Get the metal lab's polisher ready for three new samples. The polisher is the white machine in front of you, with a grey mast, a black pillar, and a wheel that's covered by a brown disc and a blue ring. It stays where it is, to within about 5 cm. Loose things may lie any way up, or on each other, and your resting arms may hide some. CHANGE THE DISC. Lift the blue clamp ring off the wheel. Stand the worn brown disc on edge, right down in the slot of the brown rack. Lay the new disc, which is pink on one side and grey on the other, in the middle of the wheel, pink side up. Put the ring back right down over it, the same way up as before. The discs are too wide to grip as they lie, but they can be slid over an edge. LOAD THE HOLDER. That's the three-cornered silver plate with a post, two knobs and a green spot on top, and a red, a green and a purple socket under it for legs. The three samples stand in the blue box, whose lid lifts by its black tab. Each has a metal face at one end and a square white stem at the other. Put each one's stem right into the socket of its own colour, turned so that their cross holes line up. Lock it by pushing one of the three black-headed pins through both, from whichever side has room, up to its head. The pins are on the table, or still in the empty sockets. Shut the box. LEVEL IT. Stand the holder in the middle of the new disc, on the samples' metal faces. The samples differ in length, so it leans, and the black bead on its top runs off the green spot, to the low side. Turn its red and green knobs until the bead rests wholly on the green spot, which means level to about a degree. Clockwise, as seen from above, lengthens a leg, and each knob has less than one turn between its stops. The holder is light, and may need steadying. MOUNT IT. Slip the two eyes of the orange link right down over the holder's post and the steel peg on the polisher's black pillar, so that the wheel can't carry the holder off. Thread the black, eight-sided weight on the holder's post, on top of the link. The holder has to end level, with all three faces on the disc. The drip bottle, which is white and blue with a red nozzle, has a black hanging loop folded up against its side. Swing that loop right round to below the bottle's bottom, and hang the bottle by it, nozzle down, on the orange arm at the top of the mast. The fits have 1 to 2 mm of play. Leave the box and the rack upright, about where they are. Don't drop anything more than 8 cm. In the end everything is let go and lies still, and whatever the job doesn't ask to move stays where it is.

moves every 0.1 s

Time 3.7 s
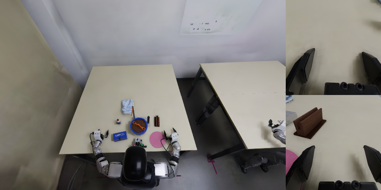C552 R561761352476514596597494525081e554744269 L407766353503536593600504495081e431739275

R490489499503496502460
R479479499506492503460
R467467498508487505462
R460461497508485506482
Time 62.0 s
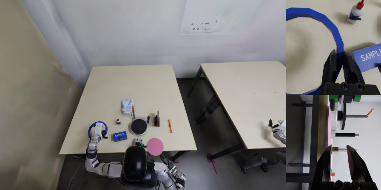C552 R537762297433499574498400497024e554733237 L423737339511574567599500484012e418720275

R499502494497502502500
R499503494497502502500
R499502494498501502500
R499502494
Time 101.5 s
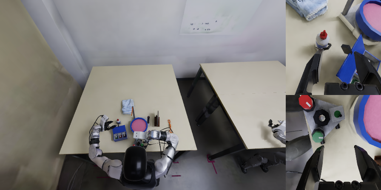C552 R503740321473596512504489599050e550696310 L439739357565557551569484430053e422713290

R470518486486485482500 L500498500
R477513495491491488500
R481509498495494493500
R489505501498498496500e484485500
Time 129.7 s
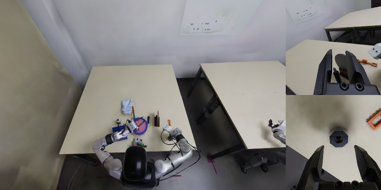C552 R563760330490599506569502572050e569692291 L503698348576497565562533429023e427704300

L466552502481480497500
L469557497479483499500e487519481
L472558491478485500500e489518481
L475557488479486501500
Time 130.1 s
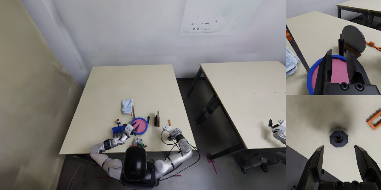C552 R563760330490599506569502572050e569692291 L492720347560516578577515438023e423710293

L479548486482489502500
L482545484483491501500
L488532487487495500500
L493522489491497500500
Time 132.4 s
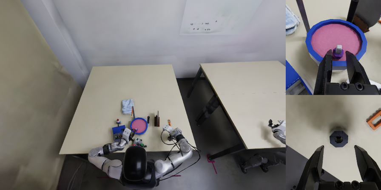C552 R563760330490599506569502572050e569692291 L484738341549538579585503447023e420713288

hold
hold
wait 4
L502503504
L504507507499502500500
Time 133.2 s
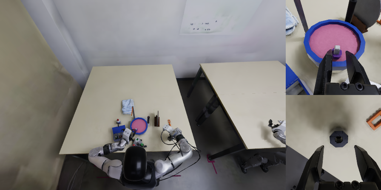C552 R563760330490599506569502572050e569692291 L485738341550537578584502446023e421714288

L504510509498502500500
L503511509498502501500
L504508508499502500500
L502505506
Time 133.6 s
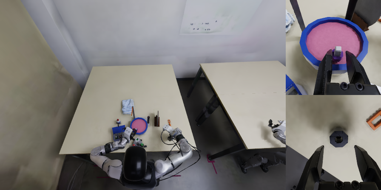C552 R563760330490599506569502572050e569692291 L486742344551539576583501444023e422716290

L502504506499501500500
L502504506499502500500
L503505506
L502505506
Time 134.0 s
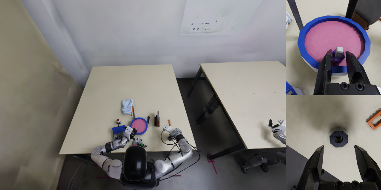C552 R563760330490599506569502572050e569692291 L487743345553540575582500443023e423717291

L502502504
L500500503
hold
hold
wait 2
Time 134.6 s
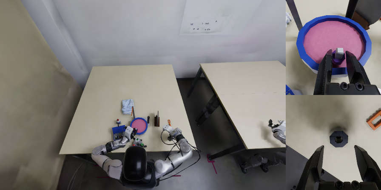C552 R563760330490599506569502572050e569692291 L487744346553540575582500442023e424717292

hold
hold
hold
L500500500500500500476
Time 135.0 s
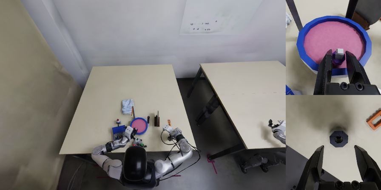C552 R563760330490599506569502572050e569692291 L487744346553540575582500442017e424717292

L500500500499500500476
L500500500500500500489
L500500500499500500490
L500500500499500500490
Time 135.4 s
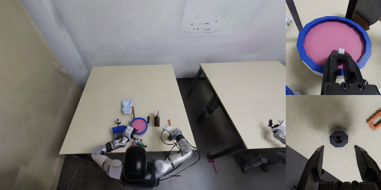C552 R563760330490599506569502572050e569692291 L488744346553540575581500442011e424717292

hold
hold
hold
hold
hold
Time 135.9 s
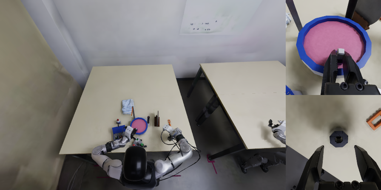C552 R563760330490599506569502572050e569692291 L488744346553541574581500442011e424717292

L499498500
L499496500
L505490511501494500490
L511484521501489500490
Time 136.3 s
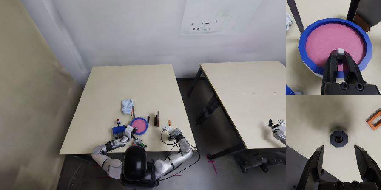C552 R563760330490599506569502572050e569692291 L489742348551540576583500444011e426717294

L517486540500479500490
L518492554499470500490
L514504546499474501490
L502514534499480502490
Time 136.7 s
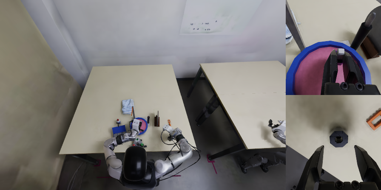C552 R563760330490599506569502572050e569692291 L497739363530540587595499468011e441721306

L494513518500489503490
L498503508502495501490
L498498503
L502497501
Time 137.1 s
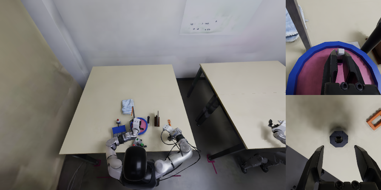C552 R563760330490599506569502572050e569692291 L495742366523541588597501475011e443722307

L502498500
L502498500
L502498500
L502498500
L502498500
L502498500
L502498500
L501498500
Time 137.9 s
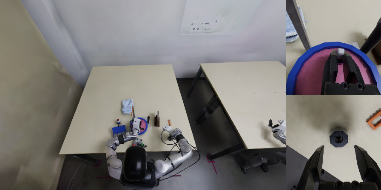C552 R563760330490599506569502572050e569692291 L496742366523540589597501475011e444722307

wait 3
L500501501500500499490
L499503501500499498490
L498505501
L498507501
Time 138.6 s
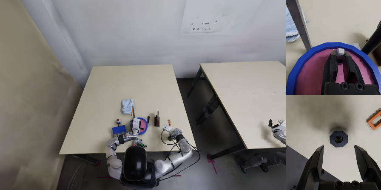C552 R563760330490599506569502572050e569692291 L495742366522539589597500476011e444723307

L499506501
L500506500
L500504499
L500503499
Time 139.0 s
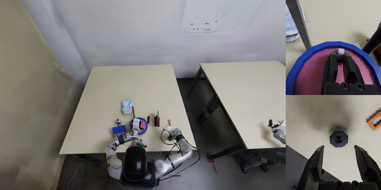C552 R563760330490599506569502572050e569692291 L495743366522539589597500476011e444724306

L500503499
L500503500
L500502500
L500502499
L500502499
L500502499
L500502499
L500502499
L500502499
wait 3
L500501500500500499514
L500501500500500499512
L500500500500500499509
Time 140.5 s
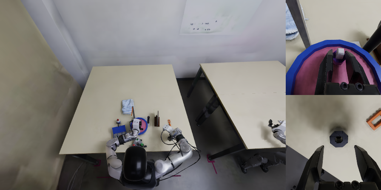C552 R563760330490599506569502572050e569692291 L495744366522540589597499476021e444724306

hold
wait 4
L500495501
L500491501
L496480497499502504500
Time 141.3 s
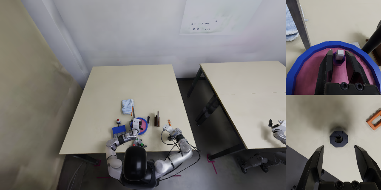C552 R563760330490599506569502572050e569692291 L495742366523540589597499476021e442722306

L492468493499504507500
L481466482496511516500
L474470472494518522500
L469478466492523526500
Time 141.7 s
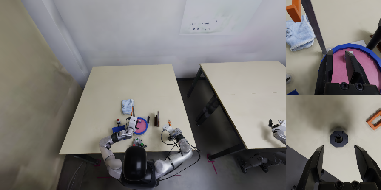C552 R563760330490599506569502572050e569692291 L487731363523544587594514468021e435712306

L472485462490526526500
L472496464487527526500
L469503466486526525500e481476476
L464513472483524524500e486485480
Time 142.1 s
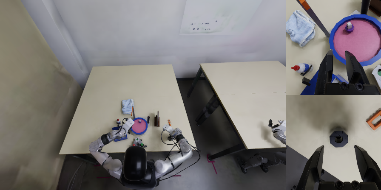C552 R563760330490599506569502572050e569692291 L476727349535566567566533433021e425697297

L459516477482522524500
L452524482479518525500
L448530485477515525500
L445537485475511523500
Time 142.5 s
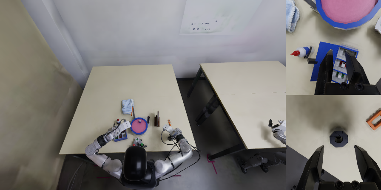C552 R563760330490599506569502572050e569692291 L462735341527588538538527411021e422694292

L445540484474509522500
L452537485476506519500
L458533486479505516500
L471523490485503511500
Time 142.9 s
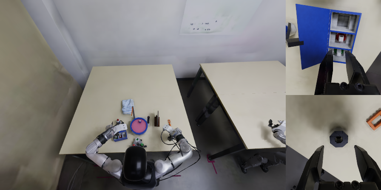C552 R563760330490599506569502572050e569692291 L448747335510599511525508403021e423694292

L479516493490501507500
L487511496494500504500
L491507498497499502500
L493506498497499502500
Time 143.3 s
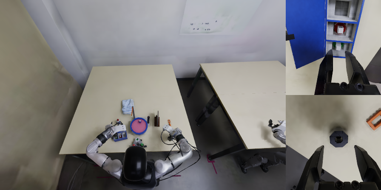C552 R563760330490599506569502572050e569692291 L444750333506600504522503403021e423695293

L493507497496499502500
L493506498497499502500
L495504500
L497502501
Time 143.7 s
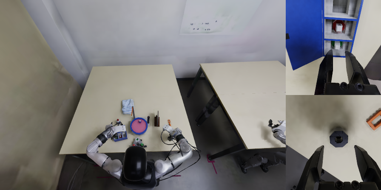C552 R563760330490599506569502572050e569692291 L443751333504600502521501402021e423695293

L497501501
L497501500
L497501500
L497501501
L497501501
L497501501
L497501501
L497501501
L498501500
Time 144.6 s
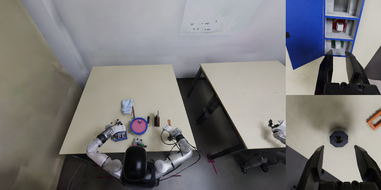C552 R563760330490599506569502572050e569692291 L442752333504600502522501403021e423695293

hold
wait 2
L499506499
L499512499499499499500
L500515500
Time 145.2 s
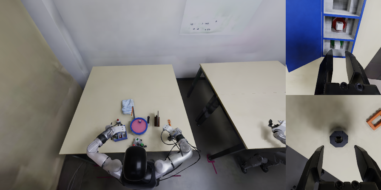C552 R563760330490599506569502572050e569692291 L442754332504600500523499403021e423696293

L501513501
L501509501
L501507501
L501507500
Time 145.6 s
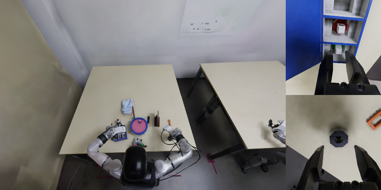C552 R563760330490599506569502572050e569692291 L442757332504600500523500403021e423698294

L501508500
L501508500
L501508500
L501506500
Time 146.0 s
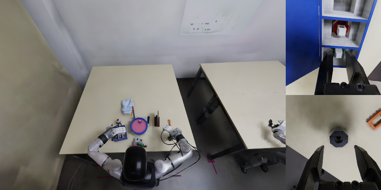C552 R563760330490599506569502572050e569692291 L442760332504600500523500403021e423699294

L501503500
hold
hold
hold
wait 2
